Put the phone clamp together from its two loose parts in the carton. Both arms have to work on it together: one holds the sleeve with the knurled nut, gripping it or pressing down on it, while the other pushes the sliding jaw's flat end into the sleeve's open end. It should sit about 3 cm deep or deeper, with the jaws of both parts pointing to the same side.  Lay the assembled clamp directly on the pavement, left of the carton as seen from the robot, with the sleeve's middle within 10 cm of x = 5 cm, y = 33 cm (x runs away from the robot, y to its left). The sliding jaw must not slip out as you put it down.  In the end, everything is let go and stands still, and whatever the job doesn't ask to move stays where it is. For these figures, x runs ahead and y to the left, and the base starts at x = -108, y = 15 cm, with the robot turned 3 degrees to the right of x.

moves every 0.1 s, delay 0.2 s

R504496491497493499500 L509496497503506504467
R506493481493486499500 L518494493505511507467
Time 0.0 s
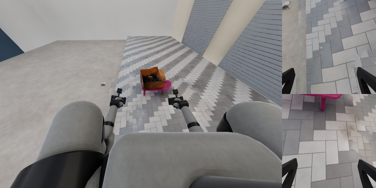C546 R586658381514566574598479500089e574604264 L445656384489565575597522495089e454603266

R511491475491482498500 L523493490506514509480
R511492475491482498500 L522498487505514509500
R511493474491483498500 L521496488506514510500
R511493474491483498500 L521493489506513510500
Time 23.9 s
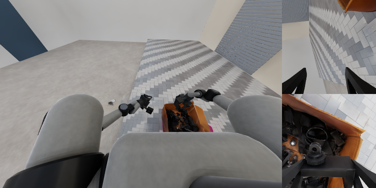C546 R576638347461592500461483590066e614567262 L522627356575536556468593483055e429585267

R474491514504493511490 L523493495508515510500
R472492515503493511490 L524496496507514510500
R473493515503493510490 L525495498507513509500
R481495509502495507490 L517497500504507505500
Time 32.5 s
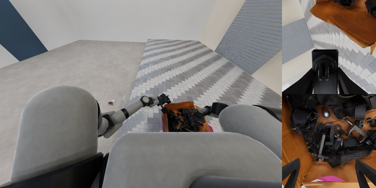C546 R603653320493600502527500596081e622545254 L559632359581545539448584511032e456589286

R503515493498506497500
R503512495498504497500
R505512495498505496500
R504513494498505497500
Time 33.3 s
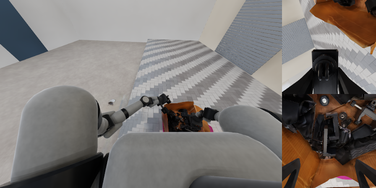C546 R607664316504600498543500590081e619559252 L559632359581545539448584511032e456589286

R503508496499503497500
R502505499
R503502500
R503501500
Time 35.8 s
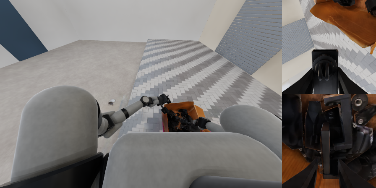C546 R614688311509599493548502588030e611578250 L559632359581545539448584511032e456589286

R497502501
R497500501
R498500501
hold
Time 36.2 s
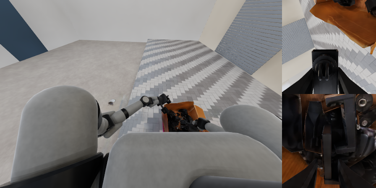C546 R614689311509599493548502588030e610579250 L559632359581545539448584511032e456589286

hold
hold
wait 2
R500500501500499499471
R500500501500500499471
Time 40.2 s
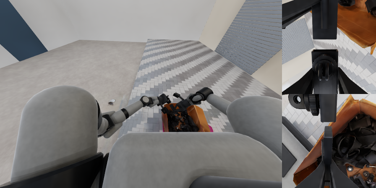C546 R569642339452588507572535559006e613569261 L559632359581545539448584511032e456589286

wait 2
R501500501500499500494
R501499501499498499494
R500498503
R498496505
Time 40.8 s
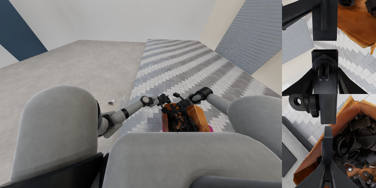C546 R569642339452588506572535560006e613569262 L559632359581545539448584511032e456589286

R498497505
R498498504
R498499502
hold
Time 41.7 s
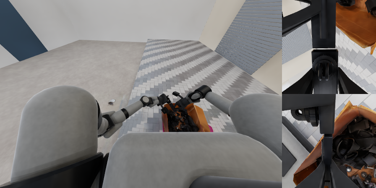C546 R569641341453588505572535560006e612569264 L559632359581545539448584511032e456589286

R499497504
R498498502
R497499501
R499500502
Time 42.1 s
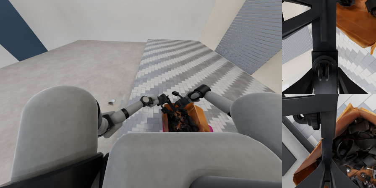C546 R568640342453588504571535561006e612568265 L559632359581545539448584511032e456589286

R500501504
R499500504
R498498504
R497497505
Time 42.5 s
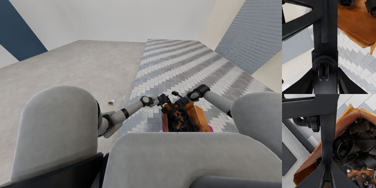C546 R568641342453588504571535561006e612569266 L559632359580545539447584511032e456589286

R498497505
R498497506
R497496507
R497497506
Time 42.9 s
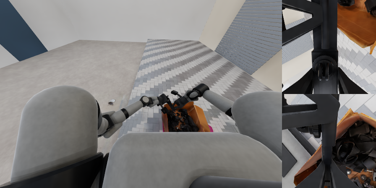C546 R567640344453588504571535561006e611569267 L559632359580545539447584511032e456589286

R497497506
R497497505
R498497505
R497497506
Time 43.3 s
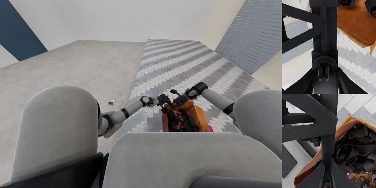C546 R565639346453588504571535561006e610569269 L559632359580545539447584511032e456589286

R497498506
R498497506
R498496506
R498497506
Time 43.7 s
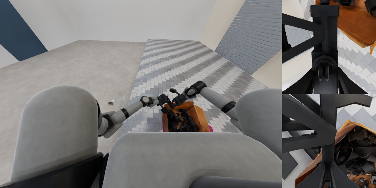C546 R564638348453588504571535561006e609569271 L559632359580545539447584511032e456589286

R497497505
R498497505
R499497504
R500500500500500500495
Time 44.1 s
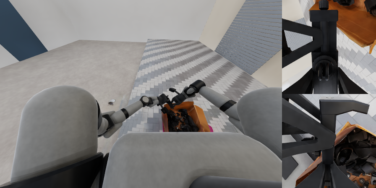C546 R564637349453588503571536561006e608569272 L559632359580545539447584511032e456589286

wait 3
L500500499500500500524
L500500499500500500524
L500500499500500500522
L499500502500500500505
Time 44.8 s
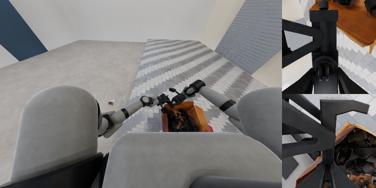C546 R564637349453588503571536561006e608569272 L559632359580545539447584511033e456589286

L499499503
hold
hold
L487494495
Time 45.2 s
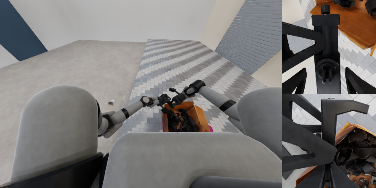C546 R564637349453588503571536561006e608569272 L560632358581545538448584511055e456589286

L475487489
L466486486
L476496492
L474500495497497500500
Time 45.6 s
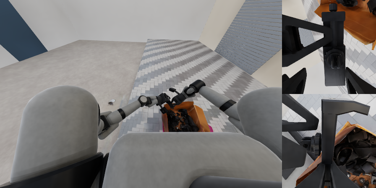C546 R564637349453588503571536561006e608569272 L555627356582543538449585513055e450588284

L468498495495495499500
L462497494495495498500
R490500499500498497494 L458505498493493498500
R480501498501496494494 L459507500491492496500
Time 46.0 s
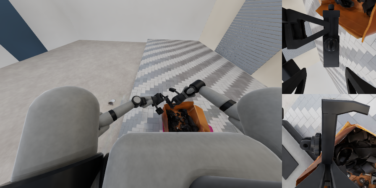C546 R564637349453588503571536561006e607569273 L545624352582543538450586509055e440585280

R474500497501495493494 L460508500491492495500
R482496501502496497494 L475506500495495497500
R485496502502497496494 L475506500494494496500
R482499500502496493494e492497512 L469504501492493494500
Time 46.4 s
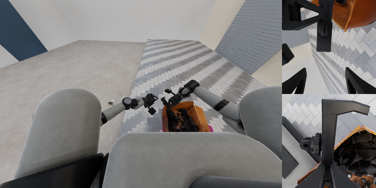C546 R557639347458591501570532564006e605571275 L530626352580544541454589496055e431582275

R472498498502494493494e488497516 L461506501492492494500
R482496500501497497494 L474507500495495498500
R486496503502497496494 L476506498494495497500
R482499500501496494494 L470504499492493495500
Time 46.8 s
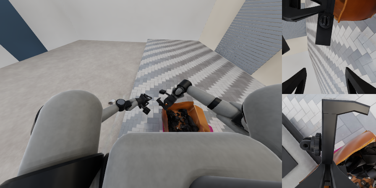C546 R549639346465594500568526569006e602570279 L520627353580541544461591485055e427580271

R473499498501495493494 L461506500491492494500
R483498500501497496494 L473507499494495497500
R486498502502497496494e491495512 L475507499494495497500
R484501500502496493494e487494514 L468507499492494495500
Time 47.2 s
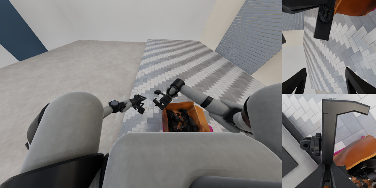C546 R540639345471596499566520572006e596572283 L508628353579541546469591473055e422576268

R476500499502495493494 L460508500491493495500
R482497500501497496494 L472508500494495498500
R485500501501496496494 L474506499494495497500
R488505500501496493494 L468506499492493495500
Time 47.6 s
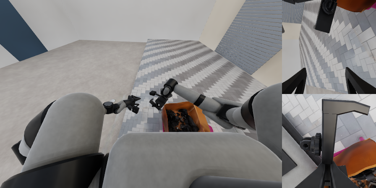C546 R533639344478598499563514576006e591572288 L496630353578540548477590462055e418573265

R483507498501495492494 L459508500491492495500
R486502501502496496494e488493511 L472507500494495497500
R490505503502498496494e489491510 L475506499494495497500
R492509504502498495494 L469506499492493495500
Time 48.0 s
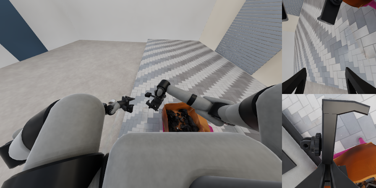C546 R527641343486599499559510580006e585572291 L485632353576540551486587452055e415570264

R487514500501497495494 L460507500491492495500
R487508499500497498494 L471506500495495497500
R492512502 L474507500494495497500
R495520502 L470509499492493495500
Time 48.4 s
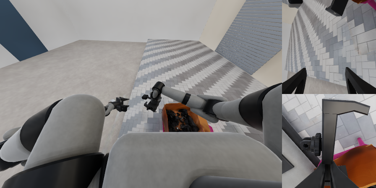C546 R524646343492600499557506582006e580571294 L474633353575540553495582444055e414567263

R494525499500500499494e488500504 L464511500490492495500
R494529496499500499494e487500505 L466517499489492494500
R498529500 L466522499489491493500
R500520505 L475520499491492495500
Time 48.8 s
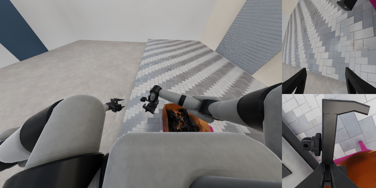C546 R522653343493600499557505582006e576572295 L464635354573540555506577437055e413567262

R499525501500500499494 L487519498490492494500
R498533497 L488519500488491492500
R498526495 L489515500491493495500
R498525495499500499494 L491518499491493495500
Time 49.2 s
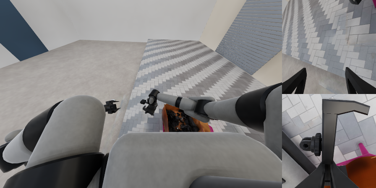C546 R522662345495600500558503582006e572573296 L453642354570542558519567429055e414569262

R499530500 L491522500489491492500
R497523498 L492521499491493495500
R499525496498500499494e482504501 L495524497491493495500
R499531500 L495527500488491493500
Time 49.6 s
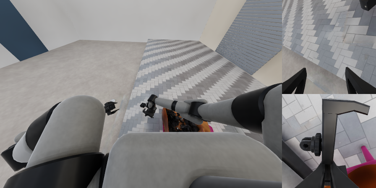C546 R522674344497600500558502582006e566577296 L449648355567543560534555423055e416573263

R497522499 L496521500491493495500
R496524495499499500494 L497523499491493494500
R497530500500499499494 L495529501489490492500
R496523497 L496524499491492494500
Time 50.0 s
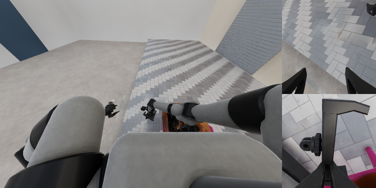C546 R524685342499600498558502581006e559579296 L448657354565546561544542421055e419577263

R494524492 L501525497490493494500
R489525499 L496528499488491492500
R494522492498500500494 L497520500492493494500
R493517487497500501494 L501509500497497498500
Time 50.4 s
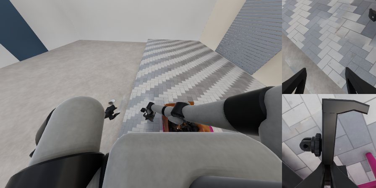C546 R525696345500600500557500582006e547581296 L446667355561548562558526423055e424583264

R489513497499499502494 L499516500493495496500
R499515499499500499494 L497515499494495496500
R496527494 L498521498492494494500
R493525486497500500494 L498515500494495496500
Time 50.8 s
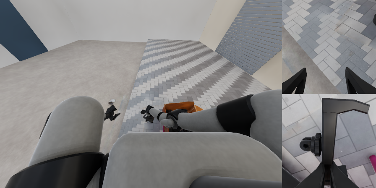C546 R525702345502600499557500582006e542589291 L445673355559550563565516426055e428587265

R489530489 L498524500491494494500
R493519499 L496518499494495496500
R498525500 L495525498492494495500
R500520501 L497517499494496497500
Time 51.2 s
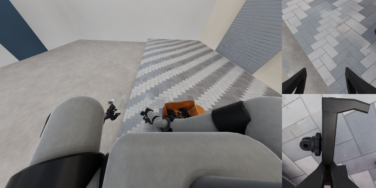C546 R524706341502600497557501582006e535592286 L445674356558551564571506430055e428587265

R499515500e492514499 L498513498496498499500
R498519500499501499494e492517499 L496519500494495496500
R500524499500500499494e493522499 L493531500488490492500
R497522500499500498494 L496525499492493494500
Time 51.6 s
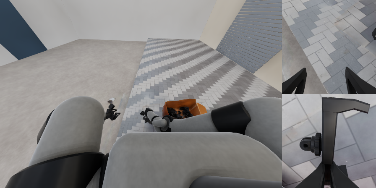C546 R524706342502600497557501582006e534592286 L444673356557553562576496435055e425584264

R497513501 L500511501498498498500
R498515501 L497514502496496498500
R501518502499500499494 L494523499491493495500
R501520501 L495524500491494494500
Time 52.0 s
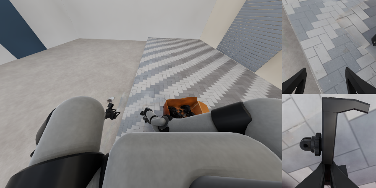C546 R523705341504600497557501582006e532592286 L443673356555555562580485442055e424583264

R501514501 L498516501495497497500
R500511502 L499513500496497497500
R500510502500500498494 L498512501496496497500
R500510501 L498512501496497497500
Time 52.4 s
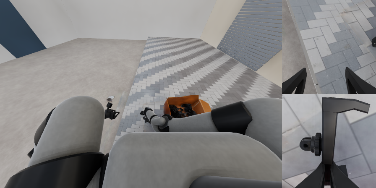C546 R524704342504600496558501582006e532591287 L441674355554558561583475450055e423582264

R500509502 L497511501497497498500
R500508501 L497510501497497498500
R500508501 L498510500496497498500
R500508502 L498509501496497498500
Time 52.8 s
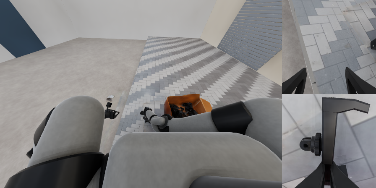C546 R524704342505600496558500582006e532591287 L441674355554559560584470455055e423581264

R500507501 L498507502497497498500
R500504501 L498504502
L499502500
hold
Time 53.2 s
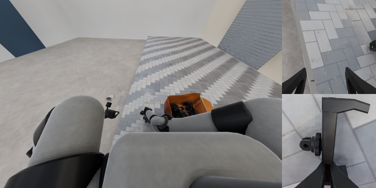C546 R524704342505600496558500582006e532591287 L441674355553561559585466458055e423581264

hold
L498501500
L499501500
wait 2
R500504500
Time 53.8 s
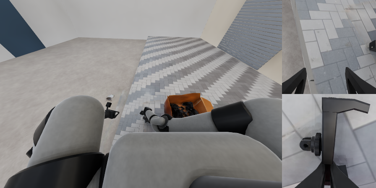C546 R524704342506600496557500582006e531591287 L441674355553561559585466459055e423581264

R500507500
R500507500
R501508500 L499503499
R501509500 L500502499
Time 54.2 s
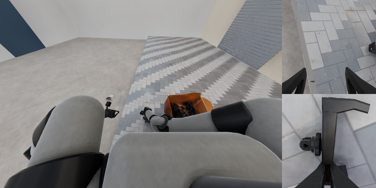C546 R523703342506600496557500582006e531591287 L440673356553560560585466460055e422580264

R500508500
R500508500
R500500500
hold
